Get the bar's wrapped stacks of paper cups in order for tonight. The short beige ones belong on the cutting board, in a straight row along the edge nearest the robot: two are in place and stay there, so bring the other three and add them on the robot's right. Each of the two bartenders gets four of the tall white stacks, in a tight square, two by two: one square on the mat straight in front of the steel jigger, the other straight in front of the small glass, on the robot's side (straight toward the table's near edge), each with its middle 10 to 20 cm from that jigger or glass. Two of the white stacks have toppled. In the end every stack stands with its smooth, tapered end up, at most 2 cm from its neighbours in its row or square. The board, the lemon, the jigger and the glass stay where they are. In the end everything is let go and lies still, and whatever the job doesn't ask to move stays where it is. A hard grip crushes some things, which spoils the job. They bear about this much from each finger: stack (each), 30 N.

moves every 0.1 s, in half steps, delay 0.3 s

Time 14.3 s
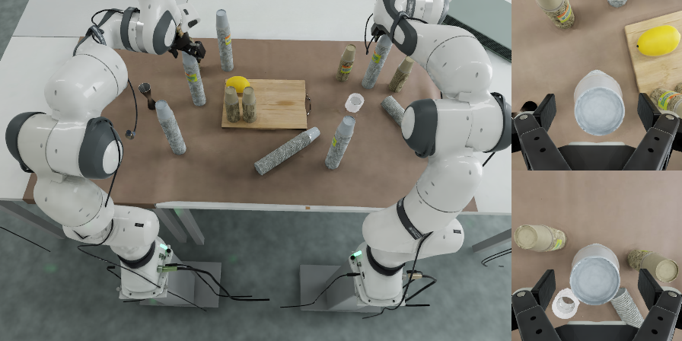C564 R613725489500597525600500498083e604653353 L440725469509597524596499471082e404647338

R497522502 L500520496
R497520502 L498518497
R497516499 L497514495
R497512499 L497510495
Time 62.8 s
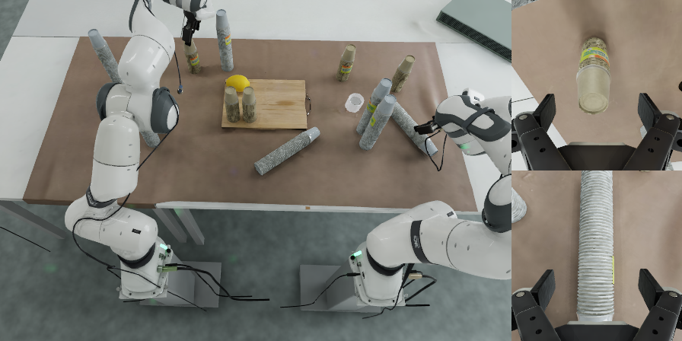C564 R647762426475586544587500549084e630651300 L437739508476597507470499404083e419687390

R498496497 L499494498
R498496497
R496496498 L500500496
R496496498 L500500496
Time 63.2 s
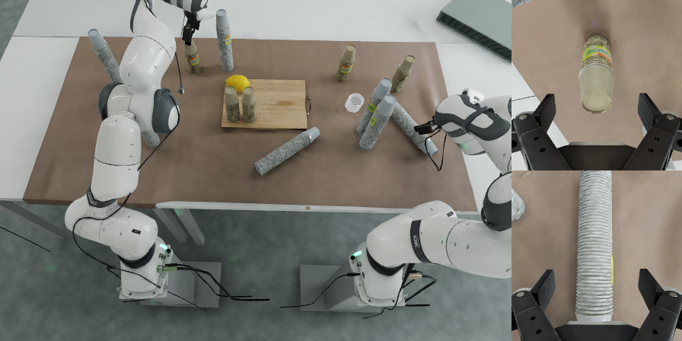C564 R648762426475586544587500549084e630650300 L436738509475597508471500404083e419689391

R496496498 L500500496
R496496498 L500500496
R496496498 L500500496
R496496498 L500500496
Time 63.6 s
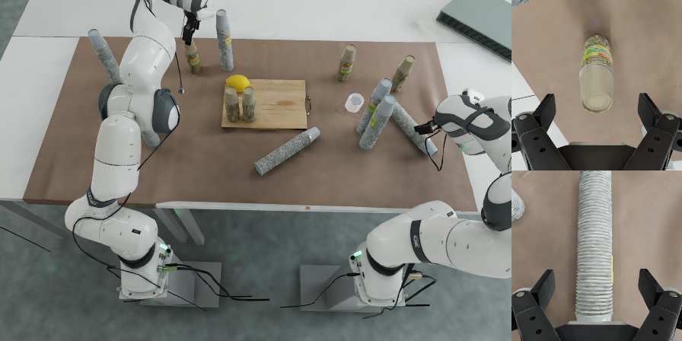C564 R648762426475586544587500549084e630650300 L436738509475597508471500404083e419689391

R496496498 L500500496
R496496498 L500500496
R496496498
R498498497
R497500495
R497502495
R495502496
